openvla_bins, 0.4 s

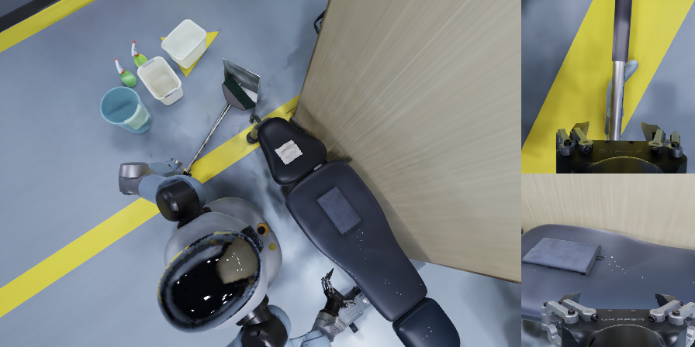R 332 413 1008, 52 -49 70, 76 65 -11, 104. L -480 -6 1596, -7 5 100, -87 -50 -4, 74. Camera 1634, 0 -20 -98

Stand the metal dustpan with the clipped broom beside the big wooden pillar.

128 128 128 128 128 128 255 133 121 148 124 127 127 182
